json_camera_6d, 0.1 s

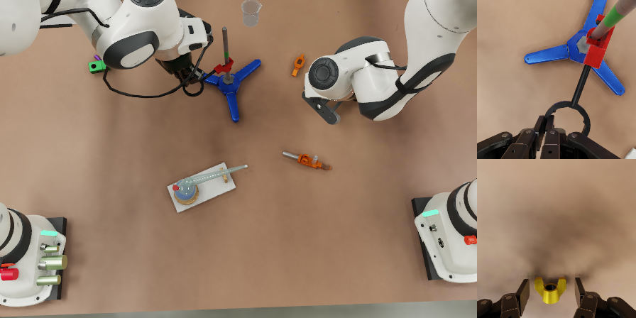R 340 -195 1187, 43 -2 90, -65 -71 29, 58. L -140 -204 1066, 5 30 95, 87 46 -19, 9. Camera 1067, -2 -34 -94
{"right": {"position": [0.340, -0.195, 1.187], "rotation": [-0.634, 0.706, 0.317, -0.645, -0.708, 0.286], "gripper": 0.058}, "left": {"position": [-0.140, -0.204, 1.066], "rotation": [0.491, -0.838, 0.240, 0.870, 0.455, -0.189], "gripper": 0.009}}

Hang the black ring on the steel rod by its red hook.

{"right": {"position": [0.341, -0.195, 1.185], "rotation": [-0.628, 0.712, 0.315, -0.650, -0.702, 0.291], "gripper": 0.017}, "left": {"position": [-0.140, -0.204, 1.067], "rotation": [0.491, -0.838, 0.240, 0.870, 0.455, -0.189], "gripper": 0.027}}
